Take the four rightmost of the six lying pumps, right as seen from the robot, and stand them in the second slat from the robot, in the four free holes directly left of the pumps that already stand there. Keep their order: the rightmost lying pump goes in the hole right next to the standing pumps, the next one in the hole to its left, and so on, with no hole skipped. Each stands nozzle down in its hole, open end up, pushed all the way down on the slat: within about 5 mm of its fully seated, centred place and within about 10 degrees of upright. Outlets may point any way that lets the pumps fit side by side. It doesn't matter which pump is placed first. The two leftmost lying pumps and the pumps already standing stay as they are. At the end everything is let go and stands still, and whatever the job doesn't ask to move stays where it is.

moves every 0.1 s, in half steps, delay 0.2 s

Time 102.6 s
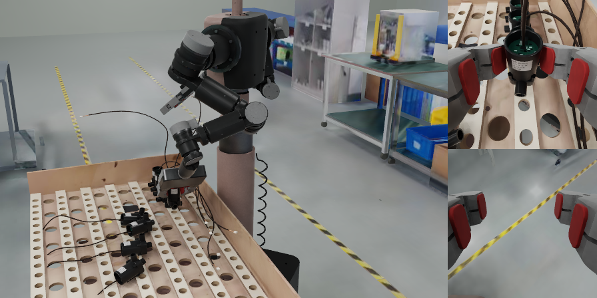C520 R433678885430565529538499593106e555642843 L457702681476561575596503527040e528613630 E500548

hold
hold
hold
hold
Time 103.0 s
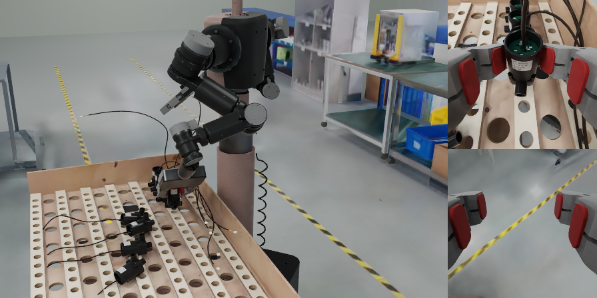C520 R433678885430565529538499593106e555642843 L457703682476561575596503528040e527614631 E500548

L500506500
L503512501497500499500
L501512502
L499510503
L501508502
L501508502
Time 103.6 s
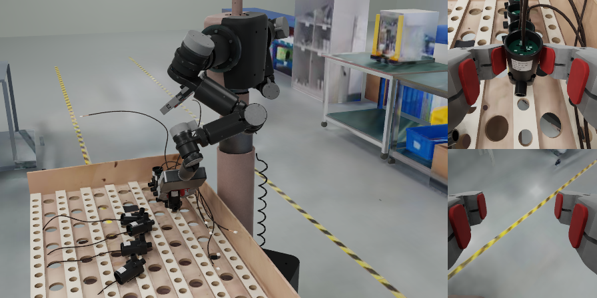C520 R433678885430565529538499593106e555642843 L457705681477562575596503528040e527615632 E500548

L499508503e493512514
L499506503e491514515
L497506499
L500508500
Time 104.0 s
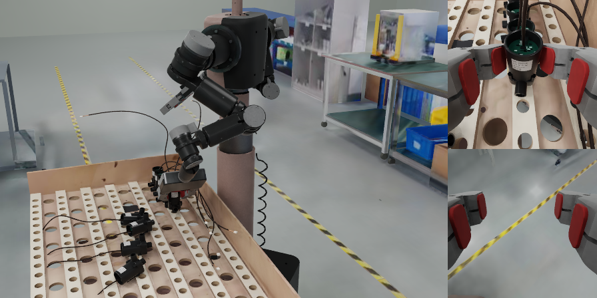C520 R433678885430565529538499593106e555642843 L457706682477562575596503527040e526616633 E500548

L500508500
L500506500
L499504498500502500500
L499504498500504500500
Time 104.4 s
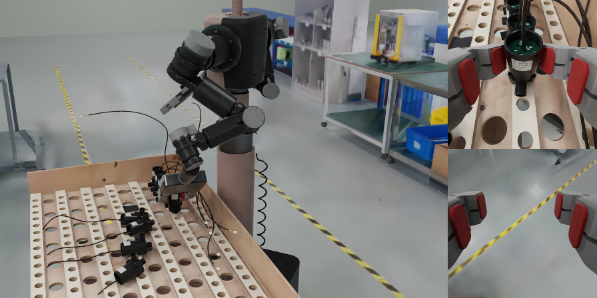C520 R433678885430565529538499593106e555642843 L457708682476562575596503528040e525617634 E500548

L500504500500506500500
L500504500e487512499
L500504500500504500500e488512503
L497504499
